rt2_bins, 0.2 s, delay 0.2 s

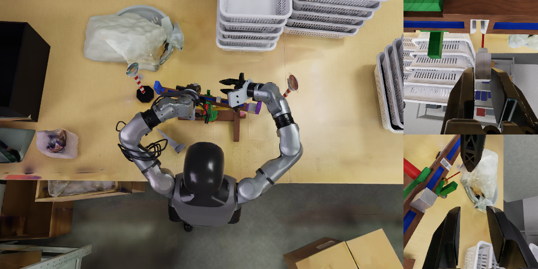R 360 -25 304, 24 85 -48, 69 20 70, 25. L 360 71 276, 70 -12 -71, 11 99 -5, 15. Camera -48 9 1340, 21 2 -98, 10 -100 0

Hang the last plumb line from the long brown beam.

0 128 128 128 128 128 128 174 123 128 129 128 127 128 255
